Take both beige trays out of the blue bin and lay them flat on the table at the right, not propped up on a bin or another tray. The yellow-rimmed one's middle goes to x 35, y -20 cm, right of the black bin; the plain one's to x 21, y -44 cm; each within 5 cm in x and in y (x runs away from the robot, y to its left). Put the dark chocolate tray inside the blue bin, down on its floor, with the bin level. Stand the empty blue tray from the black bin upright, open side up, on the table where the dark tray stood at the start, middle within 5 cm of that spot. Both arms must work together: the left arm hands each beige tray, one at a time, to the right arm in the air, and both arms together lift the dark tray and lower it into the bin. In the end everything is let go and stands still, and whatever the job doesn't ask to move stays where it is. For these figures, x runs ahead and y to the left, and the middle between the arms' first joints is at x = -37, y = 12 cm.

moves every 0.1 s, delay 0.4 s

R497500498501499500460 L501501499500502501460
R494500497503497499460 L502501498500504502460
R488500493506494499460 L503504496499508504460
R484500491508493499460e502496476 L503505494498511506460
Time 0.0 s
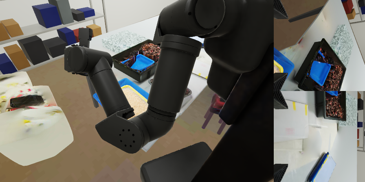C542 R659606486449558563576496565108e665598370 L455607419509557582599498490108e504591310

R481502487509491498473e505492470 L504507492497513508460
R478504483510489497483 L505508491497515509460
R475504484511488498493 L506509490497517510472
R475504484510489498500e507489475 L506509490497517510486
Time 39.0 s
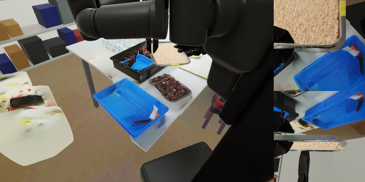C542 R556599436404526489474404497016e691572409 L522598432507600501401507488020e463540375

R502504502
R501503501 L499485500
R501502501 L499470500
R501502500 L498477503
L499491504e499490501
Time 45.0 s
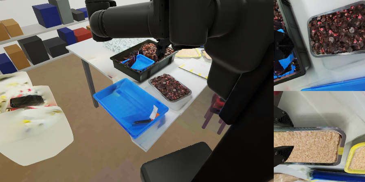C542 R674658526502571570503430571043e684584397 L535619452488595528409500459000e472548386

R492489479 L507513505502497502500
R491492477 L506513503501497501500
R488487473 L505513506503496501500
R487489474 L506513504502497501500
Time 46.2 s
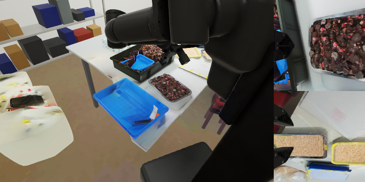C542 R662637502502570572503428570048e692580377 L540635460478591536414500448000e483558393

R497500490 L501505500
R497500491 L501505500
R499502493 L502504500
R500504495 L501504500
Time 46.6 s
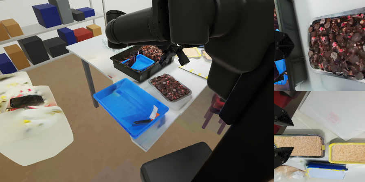C542 R659633498502570572503428570048e693579374 L540636460478591536414500448000e483558393

R501505496 L501505499
R501504497 L501505499
R501505497 L501505500
R501504498 L501505500
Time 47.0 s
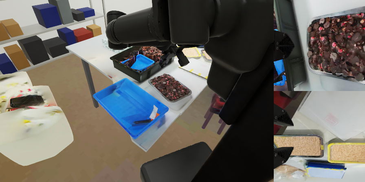C542 R658632496502570572503428570048e693579372 L540638460478591536415500448000e483559393

R500503498 L501504500
R500502498 L502502499
hold
hold
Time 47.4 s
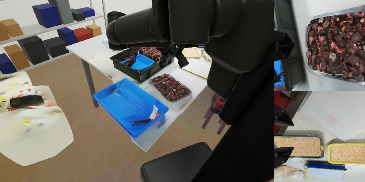C542 R658632495502570571503429570048e693579372 L540640460478591536415500448000e484559393

hold
hold
hold
hold
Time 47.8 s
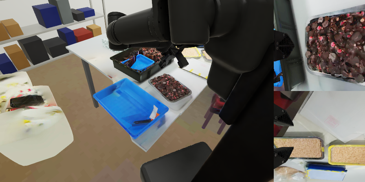C542 R659633495502571571503429571048e693579372 L540640460478591536415500448000e484560393

hold
R484505496498496502500e500500503
R441519480491486507500e500501507
R390531453484473513500e499502513
R357531421479464518500e498503517
R410516444486477512500e499502511
R413506428485474512500e499501512
R395500389479465517500e500500516
R428497418486475512500e500500511
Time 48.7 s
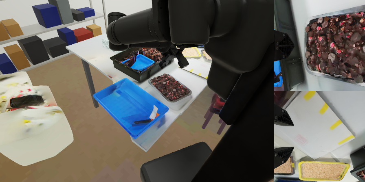C542 R628643481475580555492442581048e693579375 L541640460478591536415500448000e484560393

R451490424488479509500e500499510
R452484412485477511500e500499511
R463484426488481509500e500499508
R488494471496492503500e500500504
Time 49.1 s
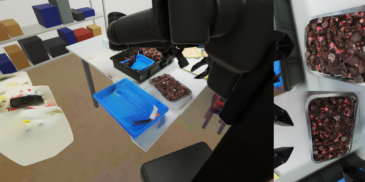C542 R586645443441579514466460585048e692580381 L541640460478591536415500448000e484560393

R498498494
hold
hold
hold
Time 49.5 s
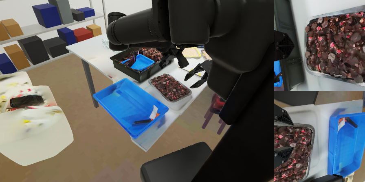C542 R572640418432572488451468581048e692579383 L541640460478591536415500448000e484560393

L499503501
R501500499 L498506503
L496513505
R501501498 L495518506
R502500498 L493524508
R503500497 L492526509
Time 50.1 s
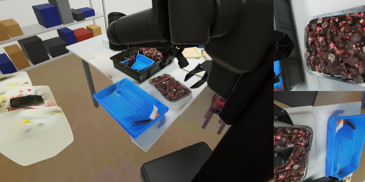C542 R572640418432572488451468581048e693579383 L541641461478591536415500448000e484560393

R502500497 L492526508
R502500497 L493525507
R502500497 L494523506
R503500497 L494521505
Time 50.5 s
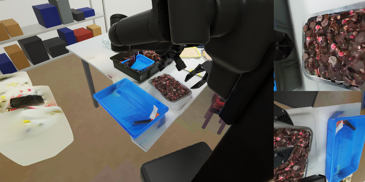C542 R573640417432572488451468581048e693579383 L539648464479591536415501448000e486562394

R502500497 L496518503
R502501498 L496515502
R502501498 L498511500
R503500497 L499508498
